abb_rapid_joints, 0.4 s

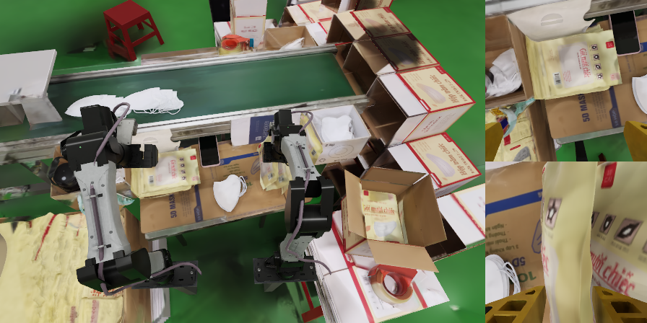R joints 0 97 77 -54 -5 2, 368 -185 128, 27 9 -96, 0 -100 -9, 34. L joints 13 77 97 -83 5 12, 276 250 309, 47 2 -88, 0 -100 -2, 94. Camera -134 -38 957, 51 -3 -86, -4 -100 1
T_ROB_R: MoveAbsJ [-0.1,96.6,77.1,-54.4,-4.5,1.8], vmax, fine, tool0;
T_ROB_R: g_MoveTo 33.6;
T_ROB_L: MoveAbsJ [13.4,76.9,97.3,-83.0,5.5,12.4], vmax, fine, tool0;
T_ROB_L: g_MoveTo 94.0;

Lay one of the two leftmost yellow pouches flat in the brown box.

T_ROB_R: MoveAbsJ [0.0,96.7,75.9,-54.4,-4.4,1.8], vmax, fine, tool0;
T_ROB_R: g_MoveTo 33.4;
